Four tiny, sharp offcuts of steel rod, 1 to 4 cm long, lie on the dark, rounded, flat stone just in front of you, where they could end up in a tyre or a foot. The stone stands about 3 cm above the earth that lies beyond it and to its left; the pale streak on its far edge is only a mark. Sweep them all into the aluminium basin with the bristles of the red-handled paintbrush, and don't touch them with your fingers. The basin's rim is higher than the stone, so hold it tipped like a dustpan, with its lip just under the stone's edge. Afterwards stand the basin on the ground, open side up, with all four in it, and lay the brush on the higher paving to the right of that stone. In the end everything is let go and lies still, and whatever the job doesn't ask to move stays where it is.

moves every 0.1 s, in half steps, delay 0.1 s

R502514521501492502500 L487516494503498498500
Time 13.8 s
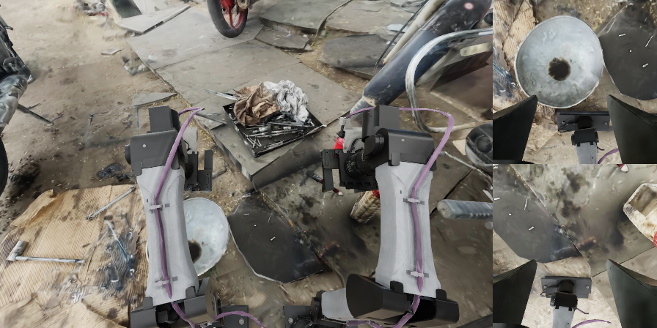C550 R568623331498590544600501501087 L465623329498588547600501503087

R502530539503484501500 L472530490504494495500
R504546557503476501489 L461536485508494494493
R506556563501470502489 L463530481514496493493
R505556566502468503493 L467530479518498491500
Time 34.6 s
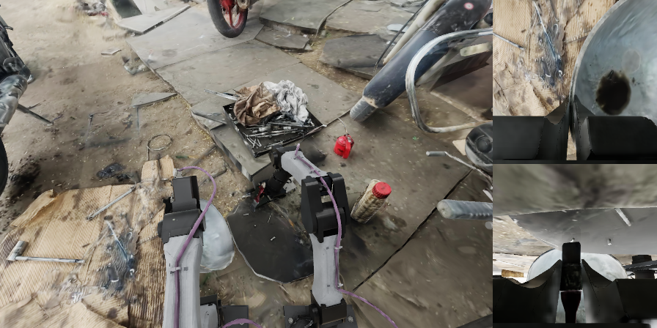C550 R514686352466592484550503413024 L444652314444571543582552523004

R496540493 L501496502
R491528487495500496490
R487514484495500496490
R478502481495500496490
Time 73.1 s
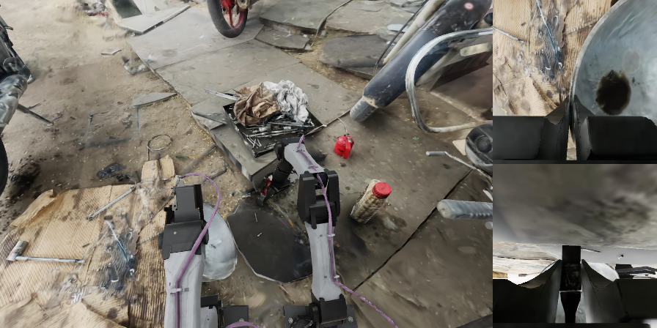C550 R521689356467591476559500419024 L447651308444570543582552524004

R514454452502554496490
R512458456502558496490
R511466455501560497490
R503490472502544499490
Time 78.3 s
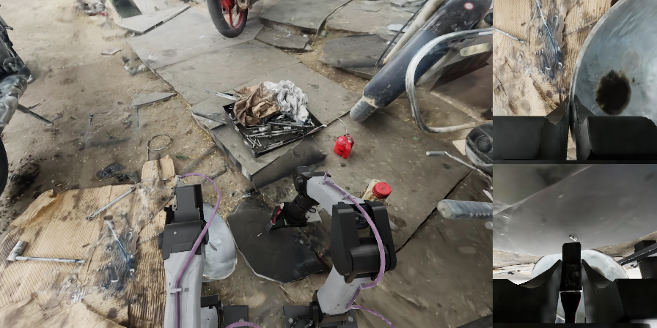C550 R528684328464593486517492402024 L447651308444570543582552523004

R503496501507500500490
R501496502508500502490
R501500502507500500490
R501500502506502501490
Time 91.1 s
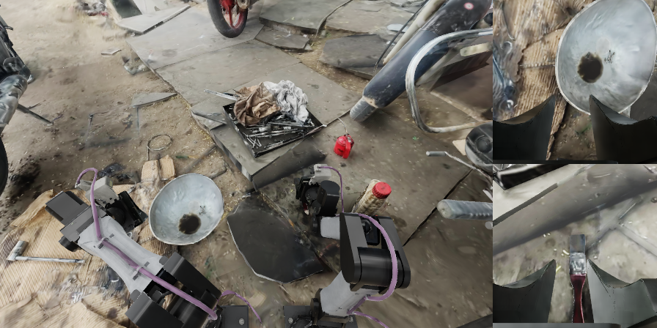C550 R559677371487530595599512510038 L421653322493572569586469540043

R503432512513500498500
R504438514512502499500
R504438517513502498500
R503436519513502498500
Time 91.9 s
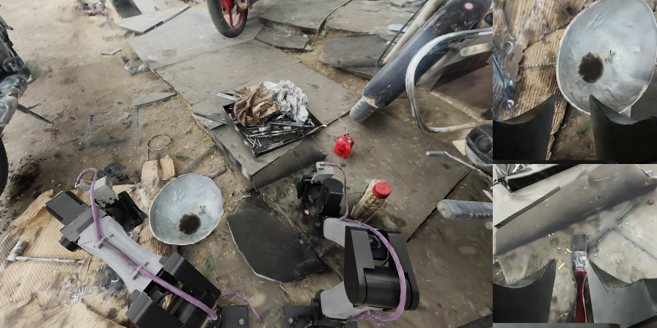C550 R559672369487530595599512510038 L421653322493572569586470540043

R504448524513502498500
R504448524513502498500
R506448523513502498500
R504456517513502498500
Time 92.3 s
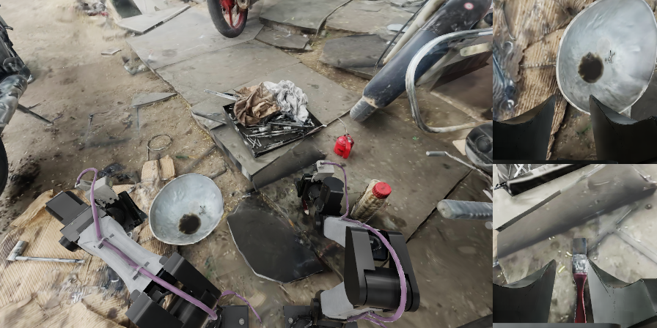C550 R559669371487527595599512510038 L421653322493572569586470540043

R502474511507500500500
R501490504
R501494504
hold
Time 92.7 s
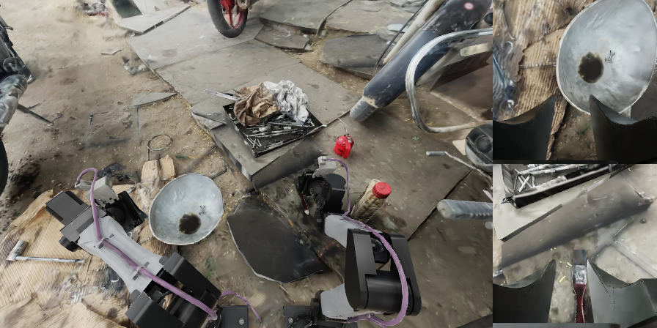C550 R559666372487524596599511510038 L421653322493572569586470540043

hold
hold
hold
hold
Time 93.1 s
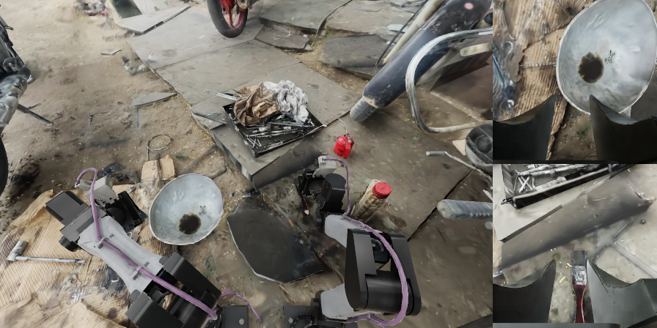C550 R560665372487524596599511510038 L421653322493572569586470540043

hold
hold
hold
hold
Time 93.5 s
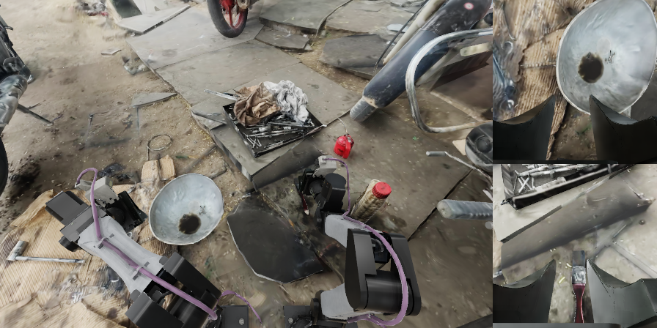C550 R560665372488524596599511510038 L420653322493572569586470540043

hold
hold
hold
hold
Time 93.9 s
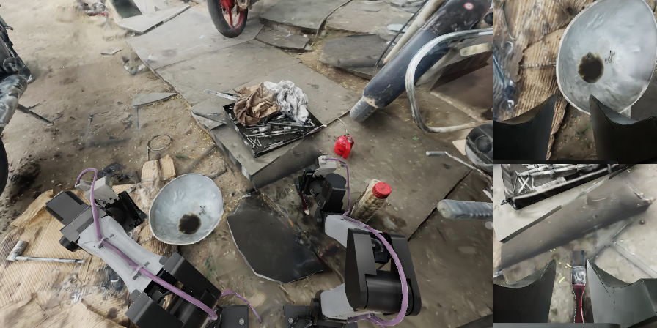C550 R560665372488524596599511510038 L420653322493572569586470540043

done
